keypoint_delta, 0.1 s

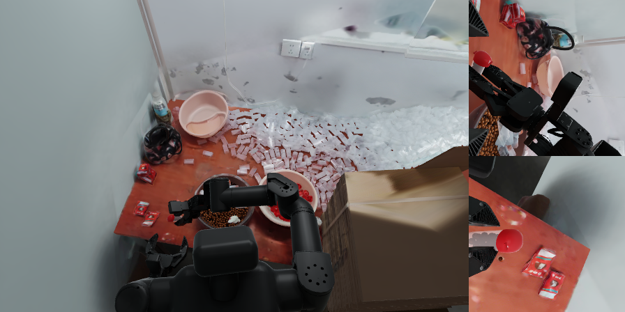R -295 1207 453, -61 79 -4, -25 -14 96, 26. L -279 1095 353, 10 24 97, 99 1 -10, 108. Camera 1322, -2 84 55, 100 3 0

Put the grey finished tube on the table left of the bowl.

R485557494488492524501500474
